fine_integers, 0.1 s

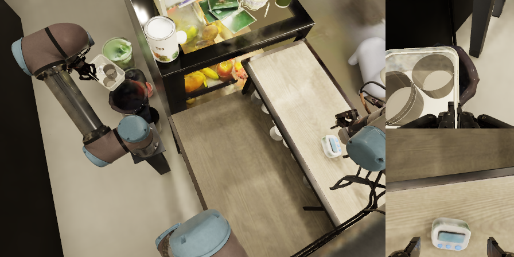R 591 -84 396, 8 3 -100, 21 98 5, 87. L -144 880 -154, 33 -40 -85, -87 -49 -11, 4. Camera 94 -59 1056, 14 30 -94, 91 -42 0
59063,-8417,39646,3236,30503,597,8748,-14445,88020,-15366,24497,-14780,7647,401

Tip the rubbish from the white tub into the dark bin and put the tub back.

59061,-8417,39651,3233,30498,607,8756,-13786,89830,-19026,25282,-17107,4465,0
